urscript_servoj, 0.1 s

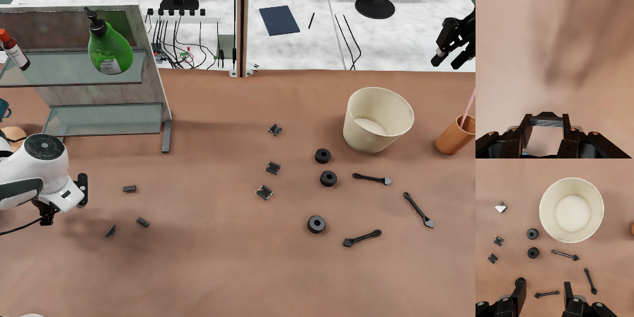R joints 1 -1 1 -97 11 96 -2, 556 -456 435, 0 17 -98, 6 -98 -17, 48. L joints -3 -1 -5 -161 45 143 27, 325 552 63, -8 42 -90, -97 -25 -3, 40. Camera 14 2 887, 53 0 -85, 2 -100 1
servoj([0.0219, -0.0114, 0.0112, -1.6941, 0.1878, 1.6776, -0.0342]) # right
rq_move(119) # right
servoj([-0.0486, -0.0182, -0.0827, -2.8018, 0.7846, 2.4918, 0.4736]) # left
rq_move(142) # left

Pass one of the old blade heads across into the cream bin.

servoj([0.0309, -0.0112, 0.0192, -1.7344, 0.2588, 1.7079, -0.0697]) # right
servoj([-0.1277, -0.2031, -0.1182, -2.8531, 0.5533, 2.4428, 0.5945]) # left
rq_move(255) # left
